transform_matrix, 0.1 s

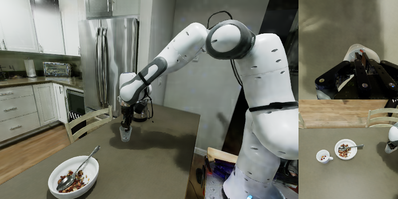R 607 -27 73, -3 -2 -100, -23 97 -1, 11. Camera 224 526 497, 40 -86 -31, -89 -44 8
matrix: -0.972 -0.232 -0.027 0.607 -0.231 0.973 -0.018 -0.027 0.031 -0.011 -0.999 0.073; gripper: 0.011

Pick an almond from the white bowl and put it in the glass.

matrix: -0.973 -0.232 -0.003 0.617 -0.232 0.973 -0.004 -0.021 0.004 -0.003 -1.000 0.062; gripper: 0.000
